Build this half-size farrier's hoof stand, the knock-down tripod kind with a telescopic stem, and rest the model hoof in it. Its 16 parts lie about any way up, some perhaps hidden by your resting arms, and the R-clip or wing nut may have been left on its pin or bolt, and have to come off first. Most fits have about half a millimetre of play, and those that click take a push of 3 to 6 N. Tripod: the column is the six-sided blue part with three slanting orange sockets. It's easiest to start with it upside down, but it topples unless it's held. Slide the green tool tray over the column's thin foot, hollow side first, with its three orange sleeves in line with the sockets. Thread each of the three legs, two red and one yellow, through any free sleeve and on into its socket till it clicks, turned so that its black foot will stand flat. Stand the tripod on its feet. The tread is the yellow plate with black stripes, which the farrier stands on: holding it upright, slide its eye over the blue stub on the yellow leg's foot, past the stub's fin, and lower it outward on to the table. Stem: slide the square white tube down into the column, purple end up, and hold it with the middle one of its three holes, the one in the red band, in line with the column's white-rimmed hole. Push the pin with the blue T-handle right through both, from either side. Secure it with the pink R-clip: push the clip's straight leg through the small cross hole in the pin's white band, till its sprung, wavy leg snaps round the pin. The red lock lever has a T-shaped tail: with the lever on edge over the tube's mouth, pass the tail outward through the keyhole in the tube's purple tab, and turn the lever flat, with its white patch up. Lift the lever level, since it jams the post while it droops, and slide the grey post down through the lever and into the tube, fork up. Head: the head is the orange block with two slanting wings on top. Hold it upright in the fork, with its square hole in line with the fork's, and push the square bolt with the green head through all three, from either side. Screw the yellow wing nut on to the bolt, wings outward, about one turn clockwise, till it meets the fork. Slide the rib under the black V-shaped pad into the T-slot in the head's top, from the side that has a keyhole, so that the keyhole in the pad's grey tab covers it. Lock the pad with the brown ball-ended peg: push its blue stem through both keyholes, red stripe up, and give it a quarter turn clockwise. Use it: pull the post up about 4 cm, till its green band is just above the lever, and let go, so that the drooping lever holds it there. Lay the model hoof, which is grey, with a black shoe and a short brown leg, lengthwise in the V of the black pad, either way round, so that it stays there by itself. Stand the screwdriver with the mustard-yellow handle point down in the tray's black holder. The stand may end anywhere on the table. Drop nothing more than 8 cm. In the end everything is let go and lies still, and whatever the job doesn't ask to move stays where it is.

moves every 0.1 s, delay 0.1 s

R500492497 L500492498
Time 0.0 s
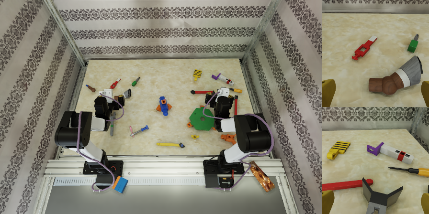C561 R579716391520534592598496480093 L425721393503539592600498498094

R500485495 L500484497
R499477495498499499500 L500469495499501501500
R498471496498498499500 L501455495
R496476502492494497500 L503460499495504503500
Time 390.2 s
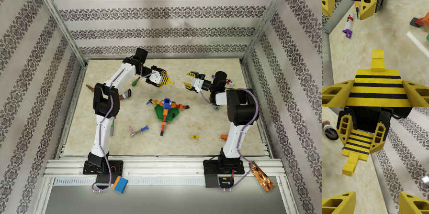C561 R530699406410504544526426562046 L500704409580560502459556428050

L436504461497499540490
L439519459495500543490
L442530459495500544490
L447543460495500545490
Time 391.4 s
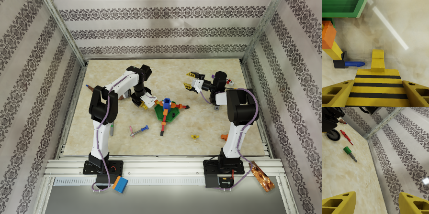C561 R530699405410504543526426562046 L469727386504600496433500425050

L493502504504499505490
L493502503504499505490
L493502503504499505490
L494502503503499504490
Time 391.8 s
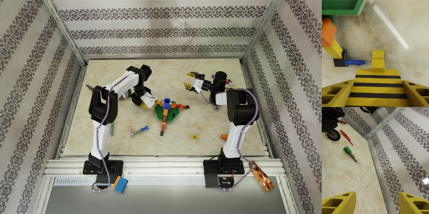C561 R530699405410504543526426562046 L469727386503600497434500425050

L495503502502500503490
L496503501
L497503500
L498503500
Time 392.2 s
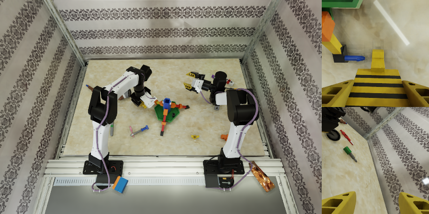C561 R530699405410504543526426562046 L468727387501600500434501425050

L499502499
L499503499
L499503499
L499502499
L499502499
L500502499
L500502499
L500502499
L499502499
L499501500
L500501500499499500490
L501500502
L502500504
L503500504
L504500505
L505500504
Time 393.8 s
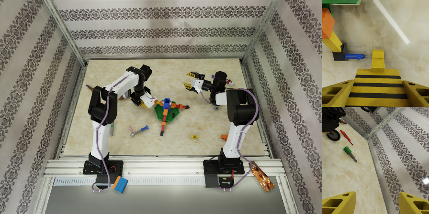C561 R530699405410504543526426562046 L468727388500600501434501425050

L504500503
L504500502
L504500502
L504500502
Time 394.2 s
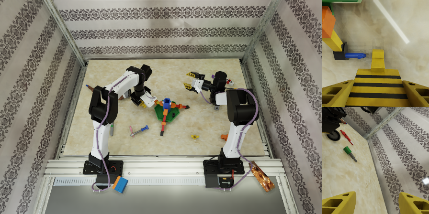C561 R530699405410504543526426562046 L468727388500600501434500425050

L504500502
L503500502
L502500500
L502500499
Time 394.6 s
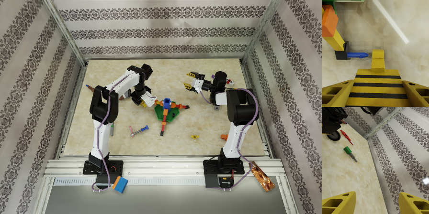C561 R530699405410504543526426562046 L468727389499600500434500425050

L502500499
hold
L502500500
L503500501
L504499501
